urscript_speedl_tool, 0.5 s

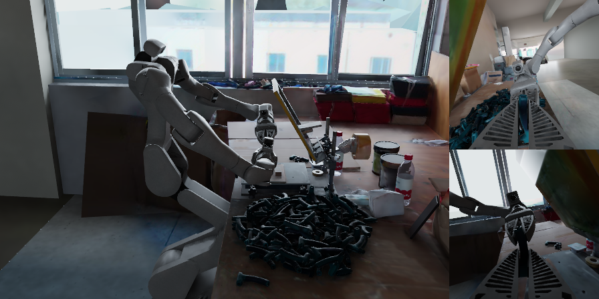R 177 647 1758, 11 12 99, 98 15 -13, 17. L 178 611 1772, -9 12 -99, -98 14 10, 17. Base. Camera 809, 0 34 94, 100 0 0

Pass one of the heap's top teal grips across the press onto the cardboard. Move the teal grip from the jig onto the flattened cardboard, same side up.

speedl(in_tool([-0.002, -0.007, -0.005, 0.01, -0.04, 0.00]), a=5) # right
rq_move(186) # right
speedl(in_tool([-0.007, 0.005, -0.012, -0.01, -0.04, -0.01]), a=5) # left
rq_move(253) # left
set_base([0.000, 0.000, 0.000])
